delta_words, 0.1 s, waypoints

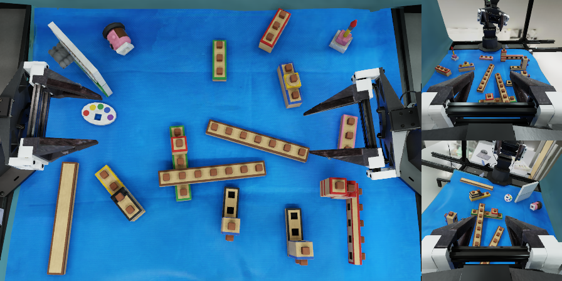R 164 519 136, -95 29 -9, -15 -20 97, 52. L -174 512 155, 100 5 -2, -2 0 -100, 63. Camera 770, 1 97 23, 100 -1 0

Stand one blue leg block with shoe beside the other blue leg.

R left 19 down 20 near 34 tipaway 9 ccw 9 tipright 12 close 1
